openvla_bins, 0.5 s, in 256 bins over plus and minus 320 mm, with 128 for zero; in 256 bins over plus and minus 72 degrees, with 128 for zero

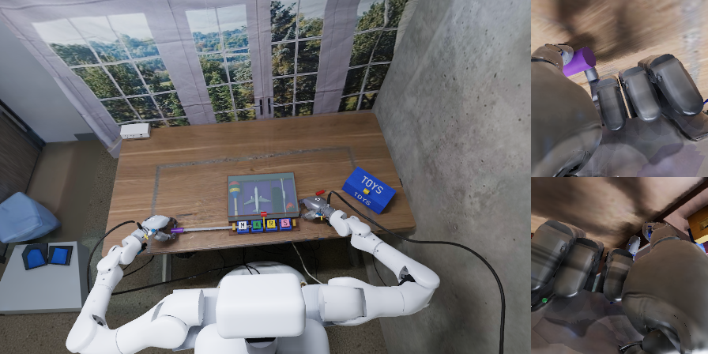R 165 170 1443, -37 49 79, 7 86 -51, 11, tips -40 -157 238, -38 -173 237, -15 -141 140, 8 -146 132, 23 -149 128. L -417 248 1387, 25 47 85, -11 -86 50, 19, tips -59 147 229, -60 174 230, -27 144 136, -6 144 133, 13 147 129. Camera 1353, 0 -51 -86

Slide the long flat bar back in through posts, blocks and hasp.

128 128 128 128 128 128 28 128 128 128 128 128 128 128 128 128 128 128 128 128 128 128 157 126 129 128 128 128 42 128 128 128 128 128 128 128 128 128 128 128 128 128 128 128
